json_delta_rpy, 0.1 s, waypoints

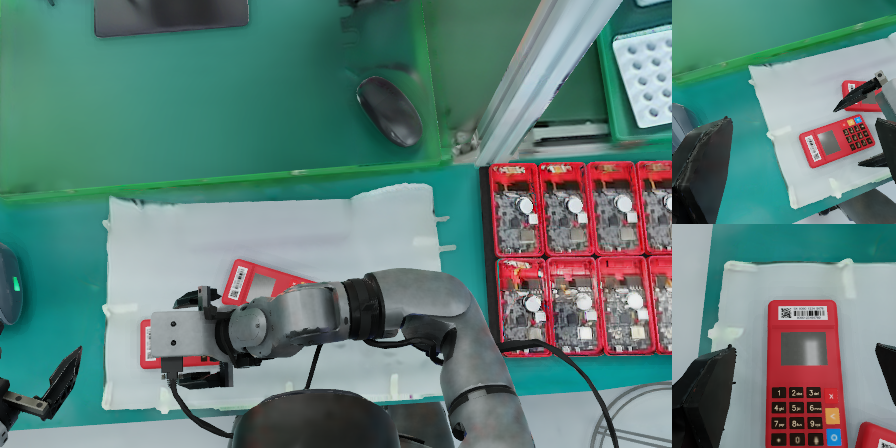R 165 178 71, 0 70 -71, 100 0 0, 79. L 160 285 238, 74 -29 -61, -34 -94 5, 80. Camera 98 -5 939, 22 -1 -97, -7 -100 0

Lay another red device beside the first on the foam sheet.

{"right": {"position": {"x": 3.3, "y": 0.2, "z": 2.9}, "rotation": {"roll": 0.1, "pitch": 0.3, "yaw": -0.2}, "grip": 1.00}}
